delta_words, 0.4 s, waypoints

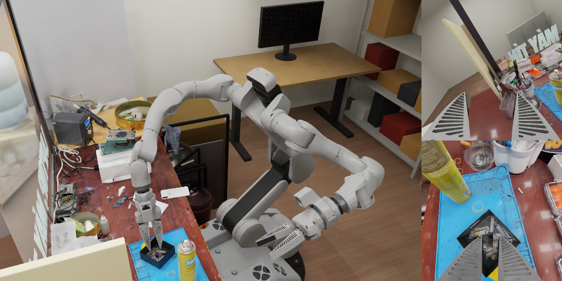R -227 1201 1001, 15 92 -36, -97 6 -25, 31. L 163 865 711, -87 29 -41, -22 52 83, 98. Base. Camera 1275, 0 56 83, 100 0 0

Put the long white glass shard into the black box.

R right 1 up 26 near 1 tipaway 0 open 2 L right 0 tipaway 0 open 2 B500500500
